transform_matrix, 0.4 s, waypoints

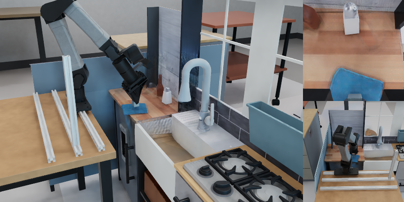R 229 -64 41, 54 1 -84, 1 -100 0, 20. Camera -195 -1178 534, 38 84 -38, 91 -41 0
matrix: 0.841 0.011 0.541 0.229 0.007 -1.000 0.009 -0.064 0.541 -0.004 -0.841 0.041; gripper: 0.020

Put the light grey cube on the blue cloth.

matrix: 0.842 0.010 0.540 0.227 0.007 -1.000 0.008 -0.064 0.540 -0.004 -0.842 0.030; gripper: 0.000
